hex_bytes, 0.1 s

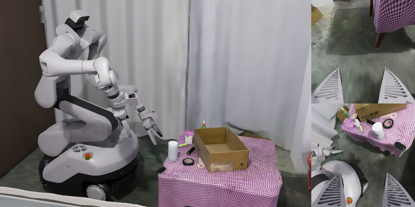R -138 670 1496, 23 87 44, 18 41 -89, 119. L 20 1021 2048, 48 86 -16, -35 2 -94, 119. Base. Camera 878, 0 34 94, 100 0 0

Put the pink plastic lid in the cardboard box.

80080080080080080003080080080080080080002D83E80D806
